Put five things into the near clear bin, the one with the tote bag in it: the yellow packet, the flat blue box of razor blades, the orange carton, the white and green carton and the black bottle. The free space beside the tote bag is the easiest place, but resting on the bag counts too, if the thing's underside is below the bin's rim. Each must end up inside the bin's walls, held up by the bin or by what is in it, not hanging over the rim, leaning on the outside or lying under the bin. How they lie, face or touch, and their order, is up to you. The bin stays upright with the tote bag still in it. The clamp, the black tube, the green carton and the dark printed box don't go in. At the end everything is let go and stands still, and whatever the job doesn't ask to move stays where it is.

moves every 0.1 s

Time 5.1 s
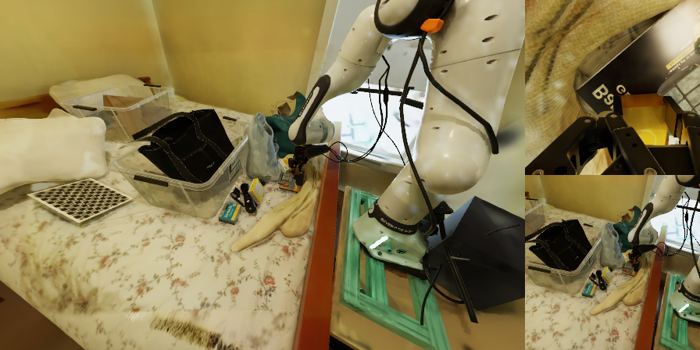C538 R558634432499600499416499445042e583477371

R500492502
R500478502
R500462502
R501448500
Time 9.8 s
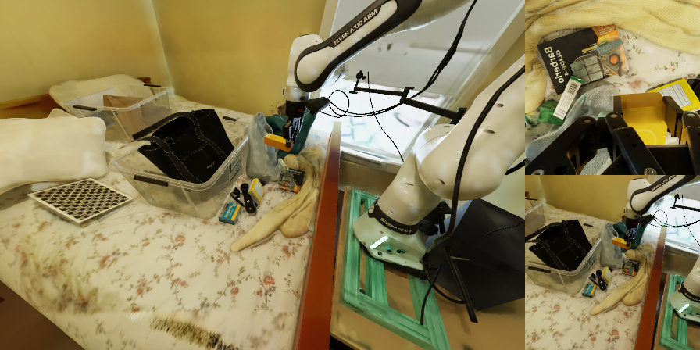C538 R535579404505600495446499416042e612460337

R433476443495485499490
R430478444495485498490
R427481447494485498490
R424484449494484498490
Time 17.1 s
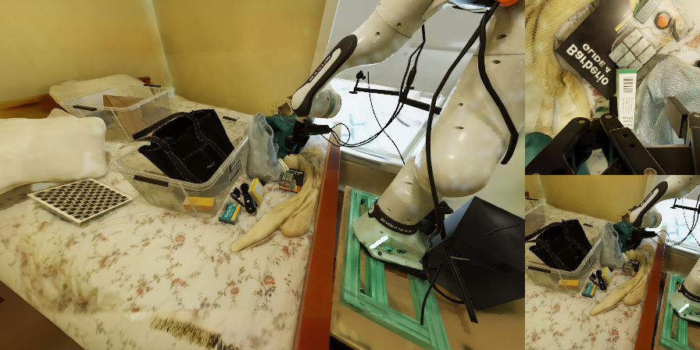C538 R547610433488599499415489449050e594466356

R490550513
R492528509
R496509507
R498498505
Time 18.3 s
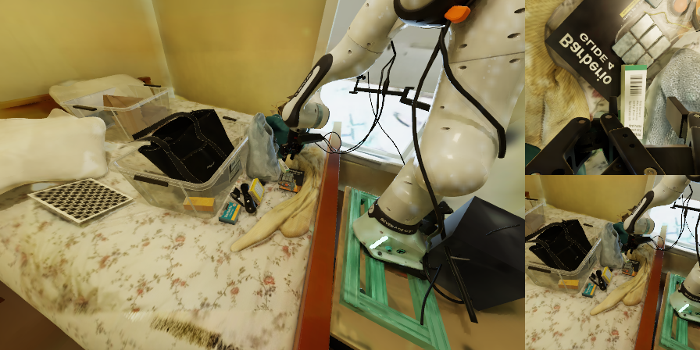C538 R545619437489599500415491449050e585472364

R502500496
R502500496
R502500497
R501500498
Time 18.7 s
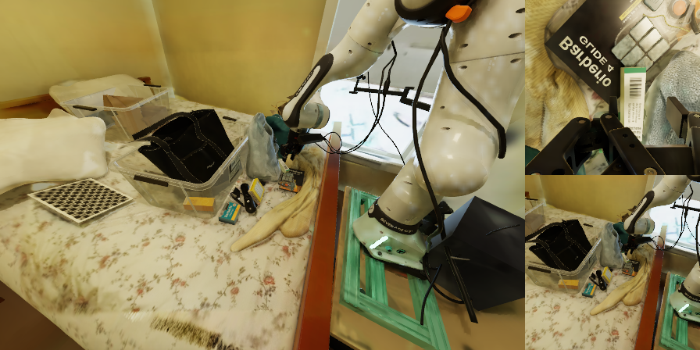C538 R545619436489599499415490449050e586472364

hold
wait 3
R500510501
R499521502500501500500
R499531503
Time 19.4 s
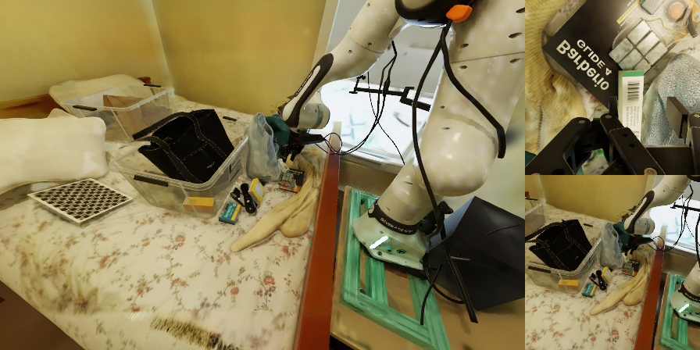C538 R545620434488599498414489449050e585472365

R498539506
R498540508
R496537510
R495531511
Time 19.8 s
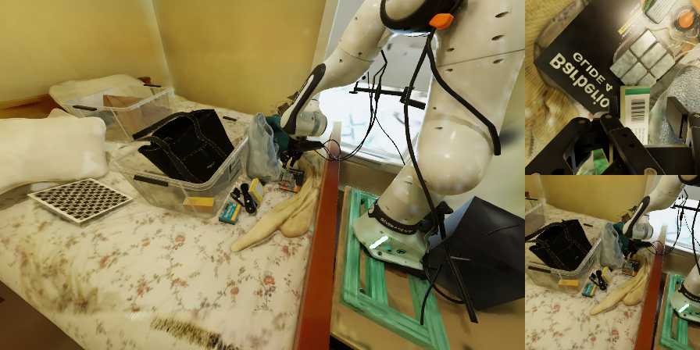C538 R546629433489599496414489450050e582476369

R495525511
R496518511
R496514511
R496511512503501500460
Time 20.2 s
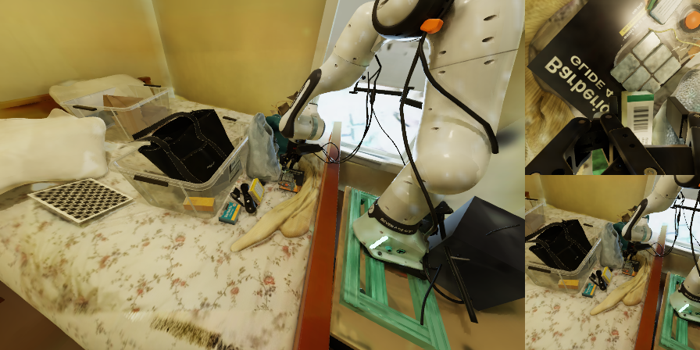C538 R545632433489599496414489450049e581478371

R496510511503501500460
R496510511503501500460
R497510511503500499462
R497510509502500499472
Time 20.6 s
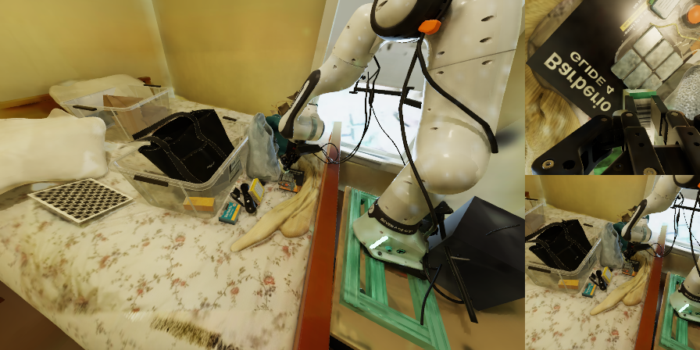C538 R545632434489599498414489450020e581478372

R498508507501500499480
R498506506501500499480
R499506506501500499480
R501492505
R502478505
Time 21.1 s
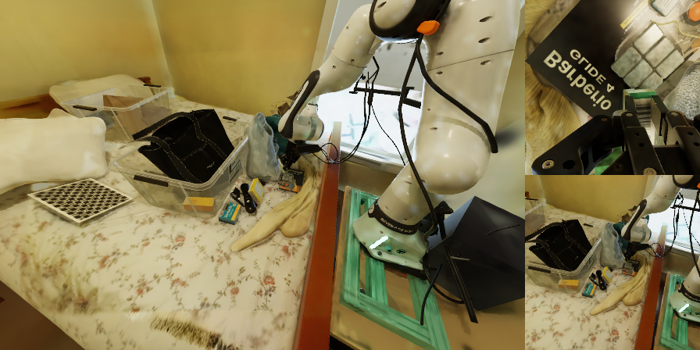C538 R544632435489599498414489450020e581478372

R504463504
R506449501
R505455495
R504466491
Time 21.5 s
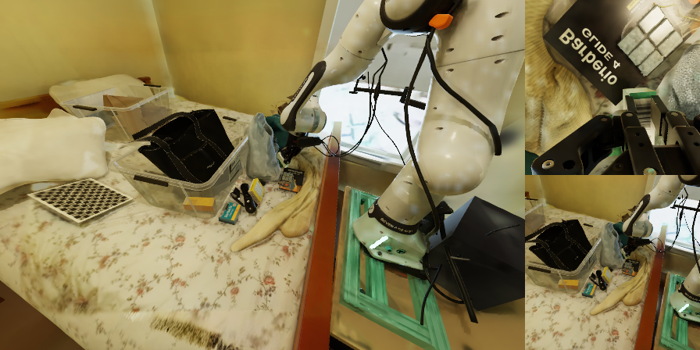C538 R544623439488599501415490449020e583475368

R505479486
R507489485498501498490
R507493485498501498490
R507494487498501498490
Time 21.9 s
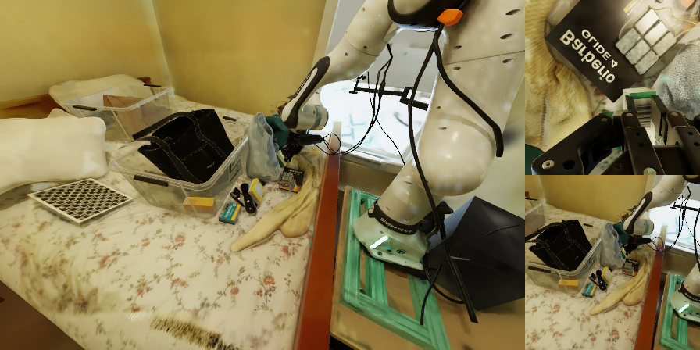C538 R545621438488599500414490449020e585473366

R505493489
R503492493
R501494497
R501497499
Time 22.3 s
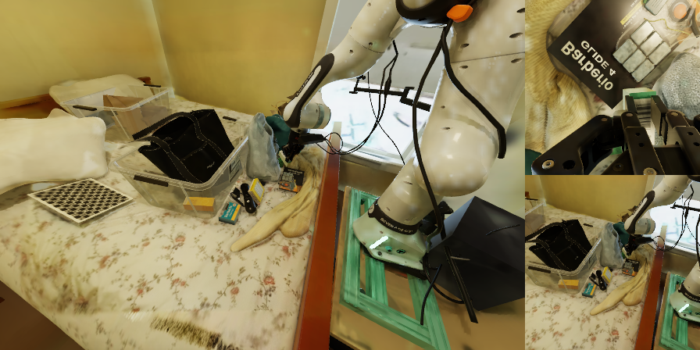C538 R546619435489599499414490450020e586472364

hold
R500502501
R499503502
R499502502
R499502502
R499502502
R499502502
R499502502
R499502502
R499502502
R499502502
R499502502
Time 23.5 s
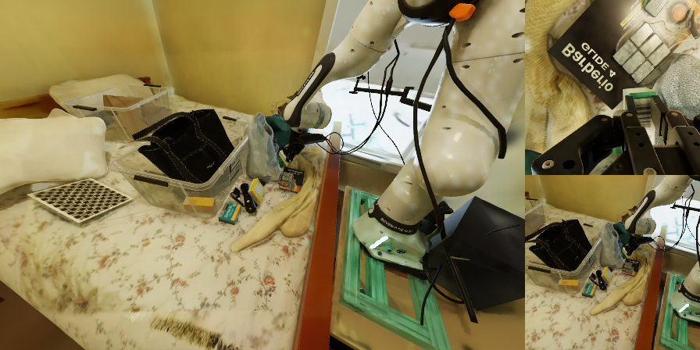C538 R546619435489599499414490450020e586471363

R499502503
R498501503
R499500502
hold
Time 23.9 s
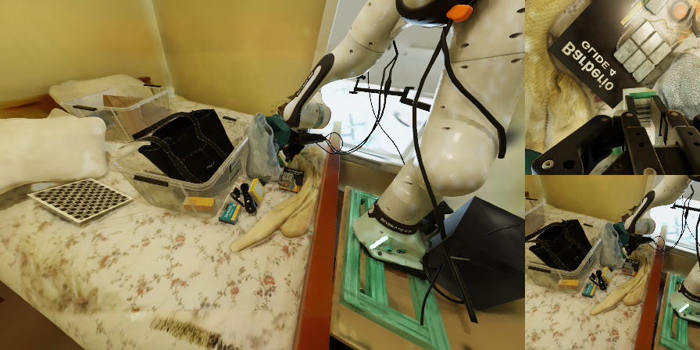C538 R546619436489599499414490450020e586472364

hold
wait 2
R503487494500498500490
R506474489500495499490
R510452478499492499490
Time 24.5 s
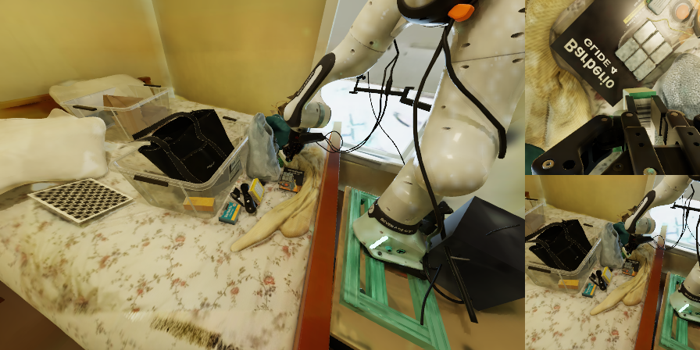C538 R546618436491600499416492447020e588471362

R515431466498489499490
R510418451497488500490
R504412440497487500490
R489419430497485500490
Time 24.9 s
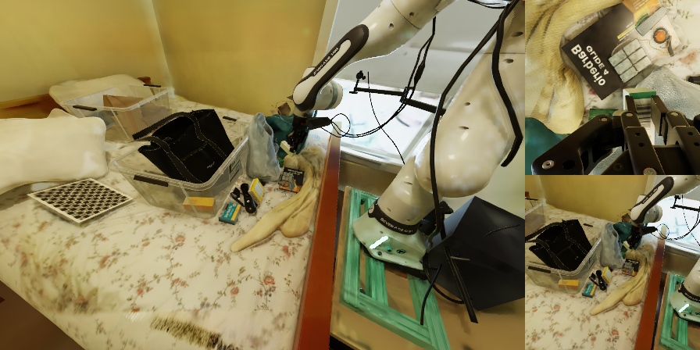C538 R547597428494600496424493436020e600463350

R476430426497482500490
R461447425497481499490
R451461427497481498490
R445473431497483497490
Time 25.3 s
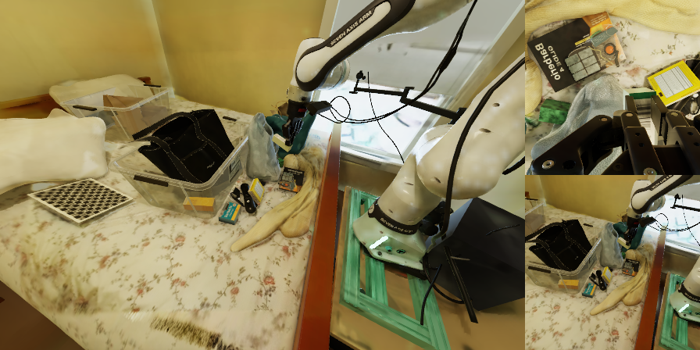C538 R534580407496600493438492422020e611460337

R441479436498484497490
R437480441497484497490
R434481444497484497490
R428484448496484497490
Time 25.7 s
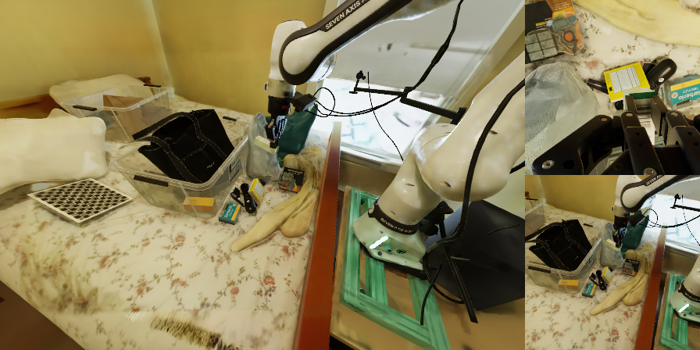C538 R515574390500600493453494412020e607461336

R424487451495485496490
R419491455494487496490
R415494459494489496490
R411498465494490497490
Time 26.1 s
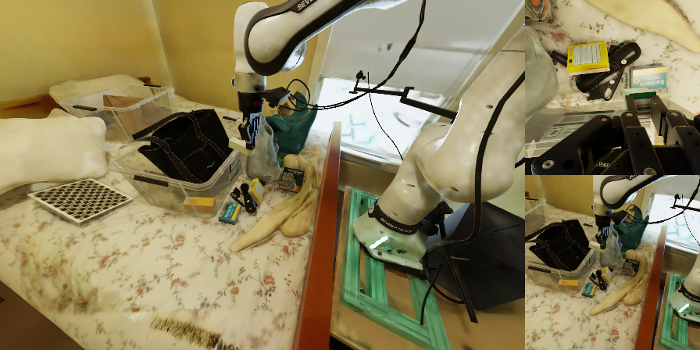C538 R493570377504600492467494406020e594463338

R408500469495490497490
R406506473495489496490
R406510475495489496490
R416525480494490494490
